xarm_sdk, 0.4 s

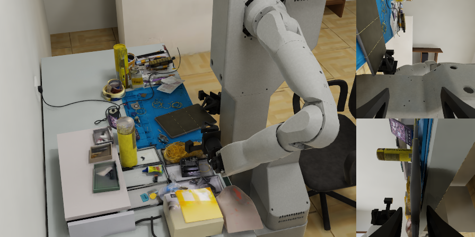R 155 -115 6, 86 50 1, 1 1 -100, 29. L 237 190 151, 1 -100 -1, 1 -1 100, 59. Camera 680 1550 1299, -19 -77 -61, -97 24 0
right.set_servo_cartesian([154.9, -114.5, 6.3, -89.3, 0.0, -59.7])
right.set_gripper_position(272)
left.set_servo_cartesian([236.7, 190.4, 150.8, 90.4, 0.4, 0.8])
left.set_gripper_position(559)

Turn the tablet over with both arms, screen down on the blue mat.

right.set_servo_cartesian([142.0, -122.4, 4.4, -89.6, -0.2, -59.6])
right.set_gripper_position(331)
left.set_gripper_position(565)
